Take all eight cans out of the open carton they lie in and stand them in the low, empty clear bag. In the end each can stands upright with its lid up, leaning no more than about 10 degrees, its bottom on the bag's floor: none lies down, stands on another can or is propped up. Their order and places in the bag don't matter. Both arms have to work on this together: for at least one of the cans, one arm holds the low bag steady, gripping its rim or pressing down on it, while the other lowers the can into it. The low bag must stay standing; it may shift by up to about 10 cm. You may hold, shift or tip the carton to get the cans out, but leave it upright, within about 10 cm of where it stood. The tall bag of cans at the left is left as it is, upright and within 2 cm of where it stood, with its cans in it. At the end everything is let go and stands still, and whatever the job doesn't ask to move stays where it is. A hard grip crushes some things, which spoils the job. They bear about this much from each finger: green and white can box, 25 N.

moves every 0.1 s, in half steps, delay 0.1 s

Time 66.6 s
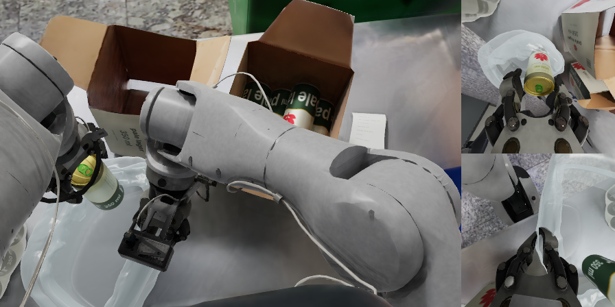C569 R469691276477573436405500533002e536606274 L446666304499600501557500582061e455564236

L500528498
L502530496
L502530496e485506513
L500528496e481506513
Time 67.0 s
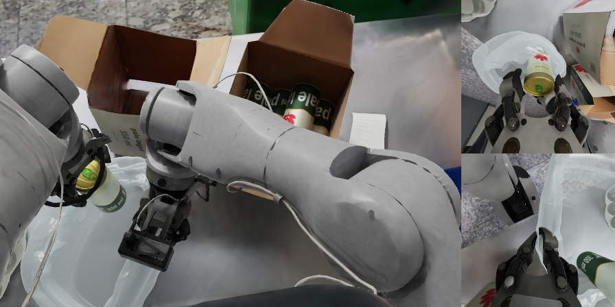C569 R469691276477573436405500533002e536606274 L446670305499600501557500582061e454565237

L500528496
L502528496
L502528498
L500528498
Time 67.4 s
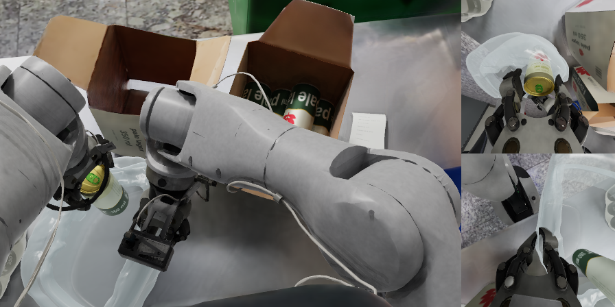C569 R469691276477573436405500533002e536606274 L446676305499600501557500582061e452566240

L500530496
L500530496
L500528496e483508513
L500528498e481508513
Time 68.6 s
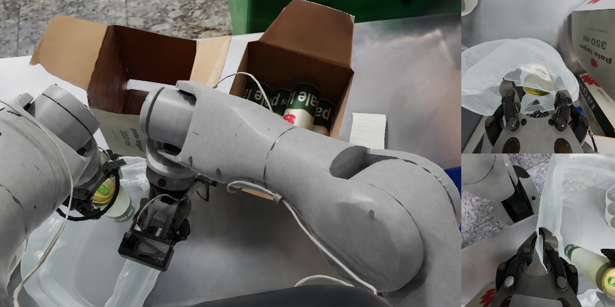C569 R469691276477573436405500533002e536606274 L446691304500600500558500582061e450572247

L500522498
L500518498
L500512498
L500508500
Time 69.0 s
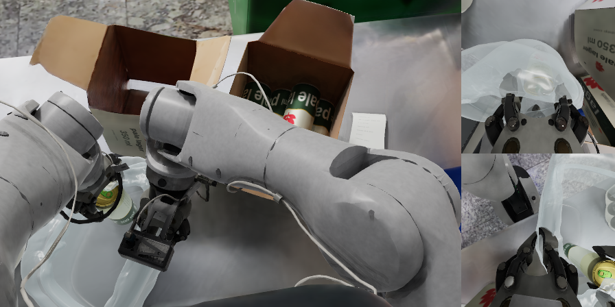C569 R469691276478573436405500533002e536606274 L446695304500600500558500582061e449574249

L500504500500500498514e490502503
L500504500500500498508e490500501
L500502498500500500506
L500502498
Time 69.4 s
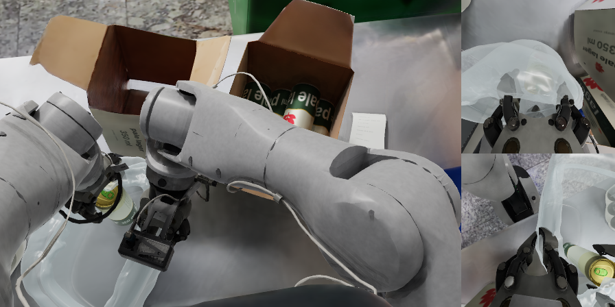C569 R469691276478573436405500533002e536606274 L446695305500600501557500582069e449574250

L500502496
L500502498
R500500500500500500540 L500492498
R500500500500500500540 L500480500
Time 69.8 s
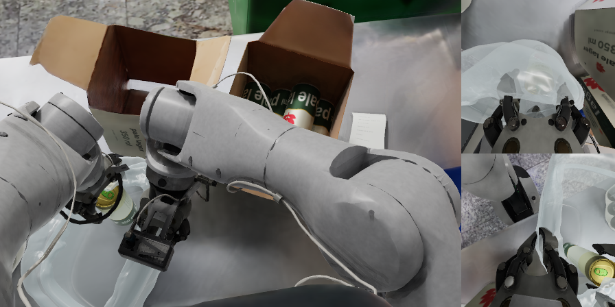C569 R469691276478573436405500533007e536606274 L446695304500600500558500582069e449574249

R498486502498500500540 L500474500
R498476504498500500524 L500474502
R497474508500502502511 L500474500
R497472508 L498472500
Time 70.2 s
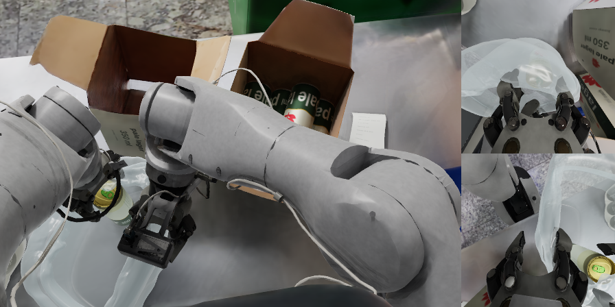C569 R469688277478573436405500533055e536605274 L446690304500600500558500582069e449572247

R497470508 L498472500
R497470508 L500474500
R497472508 L500474502500500500517
R497472510 L500474502500500500517
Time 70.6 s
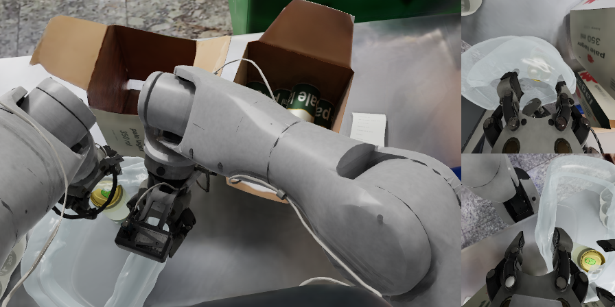C569 R469684278477573435406500533055e537603273 L446685304500600500558500582072e449570244

R497472510 L498472502500500500511
R497472508 L498472502
R497472508 L500472504
R497472508 L500472504
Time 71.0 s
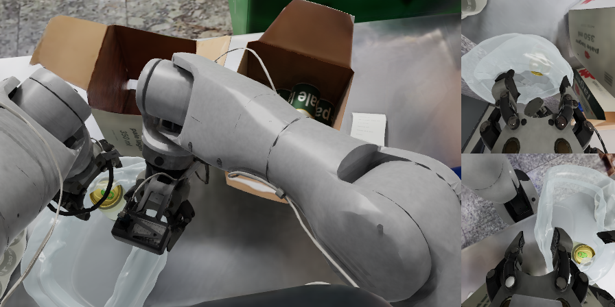C569 R469678280477573435406500533055e536601272 L446680304500600499558501582085e449568242

R498484504 L500482502
R498494502 L500494502
hold
hold
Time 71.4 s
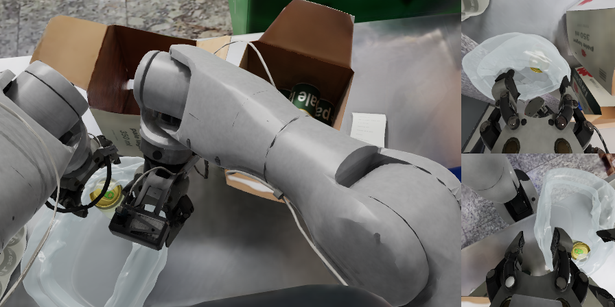C569 R469676281477573436406500533055e535599271 L446678304500600500558500582085e449567241

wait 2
R517490519506498496514
R537480539512498495514
R543474549516500497509
R545474551516502495500
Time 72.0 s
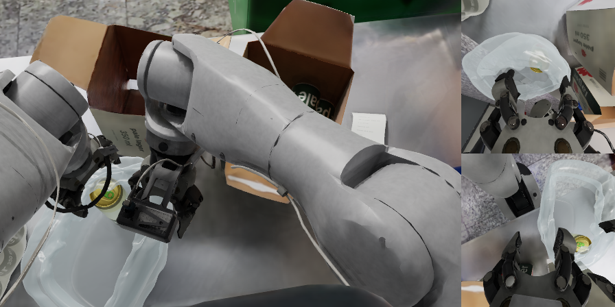C569 R473674286480577440405500532068e536598270 L446678304500600500558500582085e449567241

R545476549516500495500
R545476549516500495500e528478500
R545474549516500497500
R543472545514500497500
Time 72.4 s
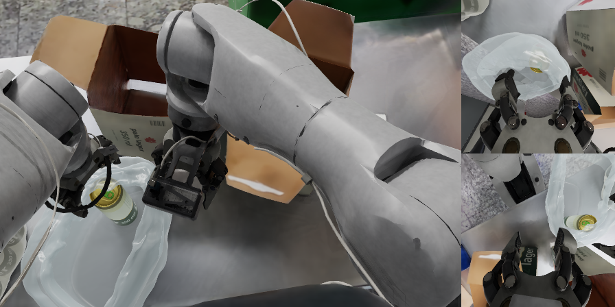C569 R484669297484586451405500531069e542593270 L446678304500600500558500582085e449567241

R545474547514500495500
R541474547514500497500
R541478547514500497500e515484493
R543480547514500497500
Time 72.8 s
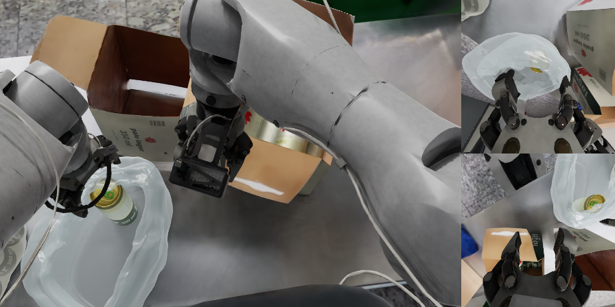C569 R492665306487591460405500531069e547590270 L446678304500600500558500582085e449567241

R547486549514500495500
R547488551516500495500
R547492551516500495500
R547494551516500495500e503490492
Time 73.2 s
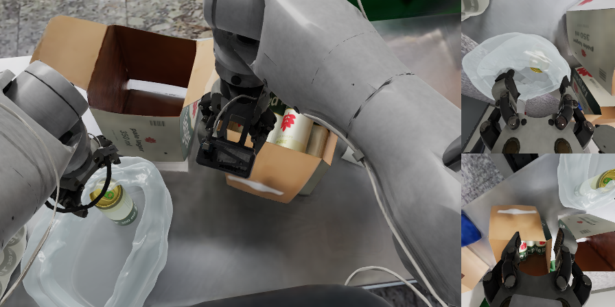C569 R501663315490595470405500530069e549588269 L446678304500600500558500582085e449567241

R549496551516502495500e501490492
R548498553519502493500
R547500551516500495500
R549500551516500495500
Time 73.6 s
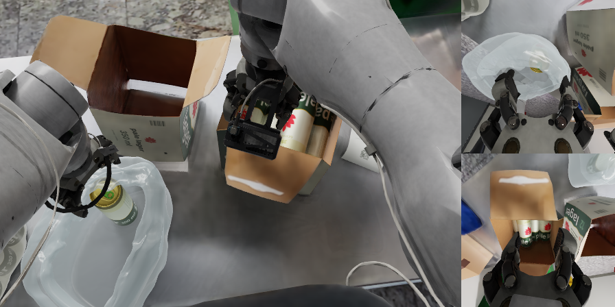C569 R511663326494598482405500531069e550587268 L446678304500600500558500582085e449567241

R530500530510500497500
R524500524508500499500
R530502530510500497500
R532502532510500497500
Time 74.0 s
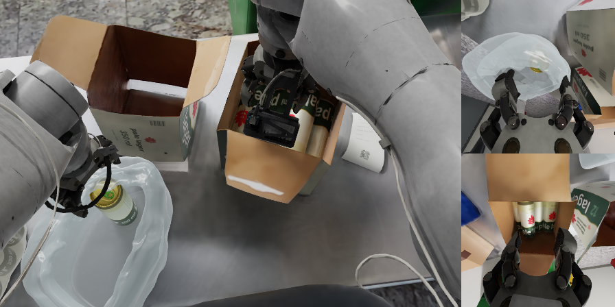C569 R517663333497599490405500530069e552586269 L446678304500600500558500582085e449567241

R517500517e494498496
R515500513504500500500e492498495
R517500517506500496500
R515500515
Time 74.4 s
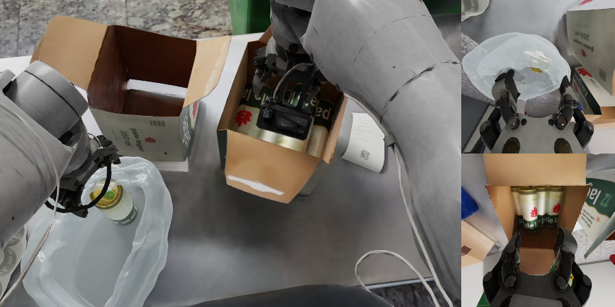C569 R522663337498600495405500530069e552586269 L446678304500600500558500582085e449567241

R511500513504500498500
R509502511
R509502509504500500500
R511500511
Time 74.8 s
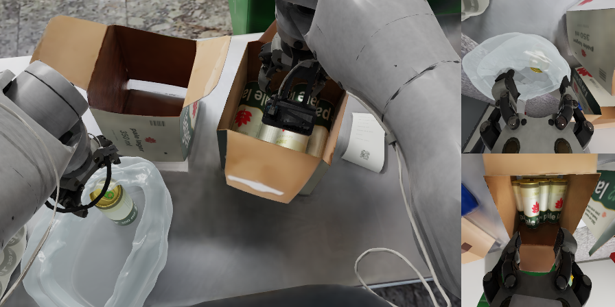C569 R524663340500600498405500530069e553586269 L446678304500600500558500582085e449567241

R509500509502500500500
R507500509
R504500504
hold
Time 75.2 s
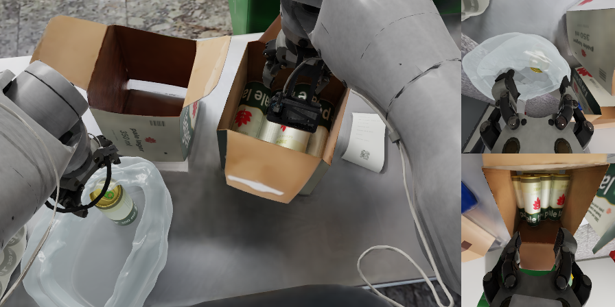C569 R525663342500600499405500530069e553586269 L446678304500600500558500582085e449567241

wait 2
L498496500502502498500e494496496
L494492502504508496500e485492489
L492484501508516497500e471488482
L492476499511522493500e458482471
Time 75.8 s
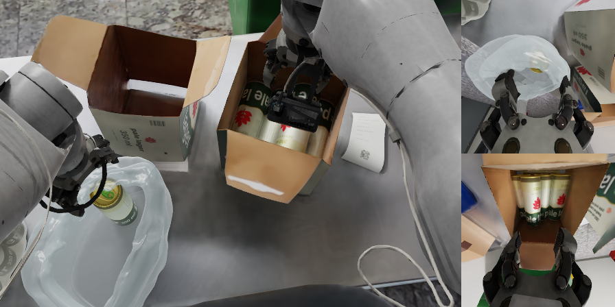C569 R525663342500600499405500530069e553586269 L445676305501600502561498579085e446566239

L496468498515528491500e446480462
L500464496517534489500e437480454
L509458493521542487500e432484445
L517454487523546486500e426488439
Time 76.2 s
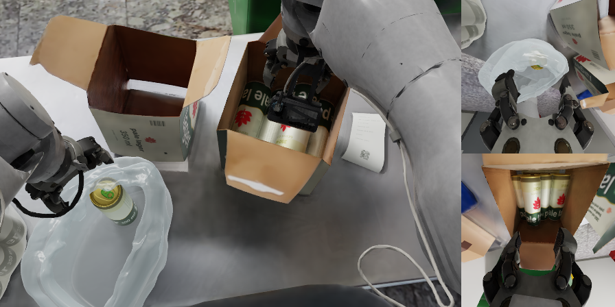C569 R525663342500600499405500530069e553586269 L444670304508599513578486561085e435562231

L527452482523550486500e422494436
L534450478525554486500e422502435
L540450473527556486500e426510435
L542452467527556488500e430516437
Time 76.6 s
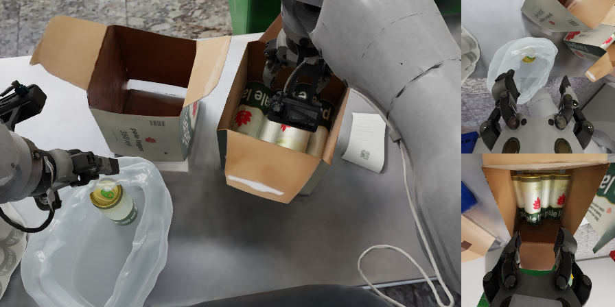C569 R525663342500600499405500530069e553586269 L449660301525594524592470523085e420562219

L541454463527554492500e436522441
L539458463526550494500e441524448
L536462466522544496500e451526457
L528470470518536497500e460524467
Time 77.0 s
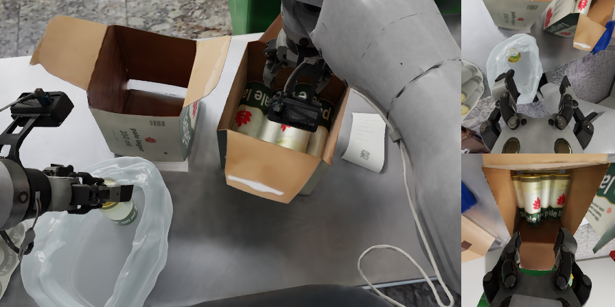C569 R525663342500600499405500530069e553586269 L458651293541587529591465477085e406566207

L522478475516528497500e472518474
L513488483508516499500e485512485
L504496494502506500500e494504496
hold
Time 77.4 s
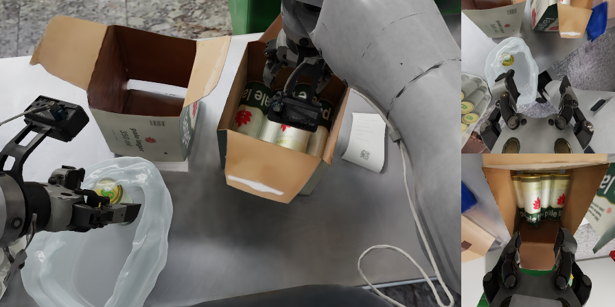C569 R525663342500600499405500530069e553587269 L461648290546584529586466463085e402569203

hold
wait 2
R513526509
R525550516502498498500
R531562516
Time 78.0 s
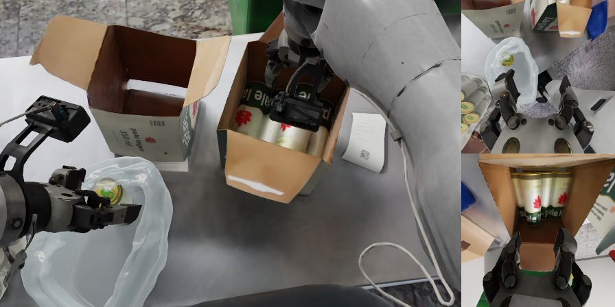C569 R527666343500600500404500529069e554588270 L461648290546584529586466462085e402569203

R529562514
R525564512498500498500
R517568509
R508568505
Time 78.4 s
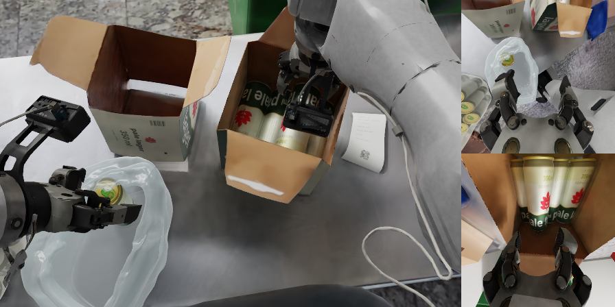C569 R533680347502600501404502529069e556594275 L461648290546584529586466462085e402569203

R504568500
R498560496498500498500
R498554494
R496544496
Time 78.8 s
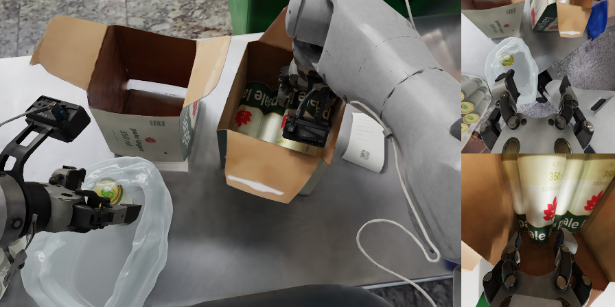C569 R534691347503600500404503529069e557598277 L461648290546584529586466462085e402569203

R496538496
R496532498
R498528498
R498516500500500502463
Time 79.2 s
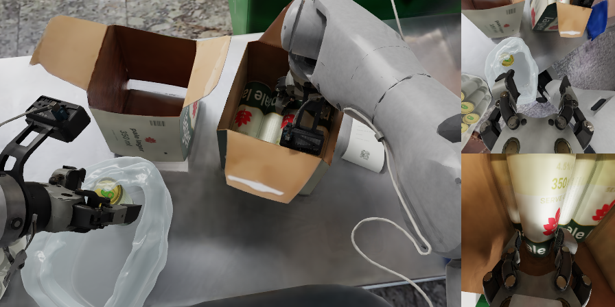C569 R534698347503600500404503529069e556602279 L461648290546584529586466462085e402569203

R498506500500500502463
R502502500500502500472
R502502500500502500472
R502502500500500500472
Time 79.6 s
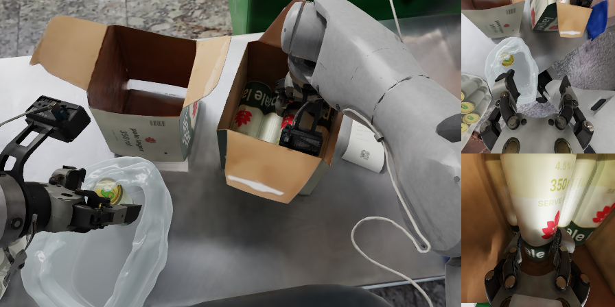C569 R533699347502600500404502529061e557603279 L461648290546584529586466462085e402569203

R502498500
R502494500
R500486500
R500478500
R500468502
R498460502
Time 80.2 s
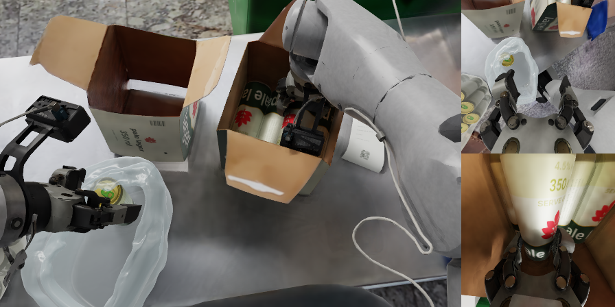C569 R534697346502600499404502529061e557601279 L461648290546584529586466462085e402569203

R496452504
R494446506
R491440507
R493438508504500502490
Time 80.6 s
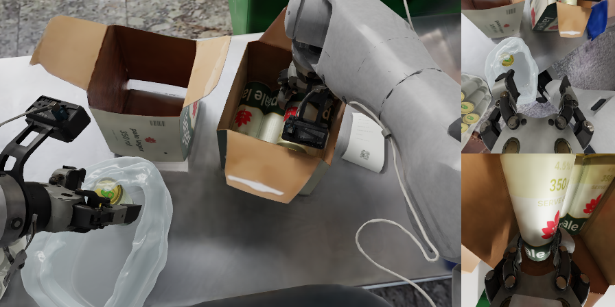C569 R533688346502600499404503529061e557597277 L461648290546584529586466462085e402569203

R493440508
R494440506
R494442506
R492440505502500502490
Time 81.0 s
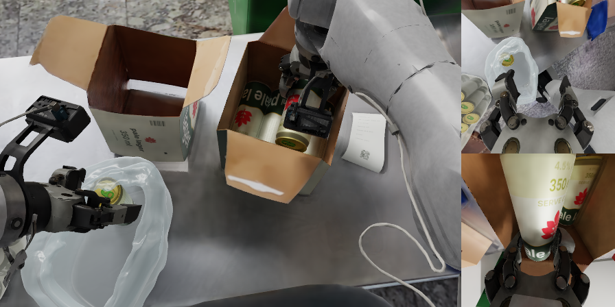C569 R533677347501600499404501529061e556594275 L461648290546584529586466462085e402569203

R494440504
R494440506
R494440506
R492440503
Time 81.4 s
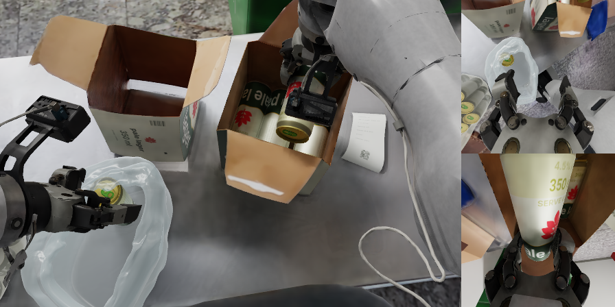C569 R532668347501600499404501529061e555591273 L461648290546584529586466462085e402569203

R494462504
R496482504
R498494502
R496494502
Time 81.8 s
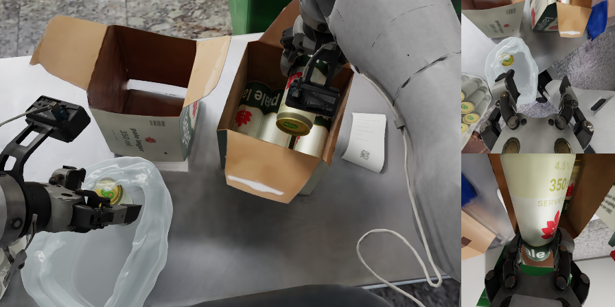C569 R532663347501600500404501529061e555590272 L461648290546584529586466462085e402569203

R496494500
R498496500
R498496500
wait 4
R477492486497506510490
R456484471493512516490
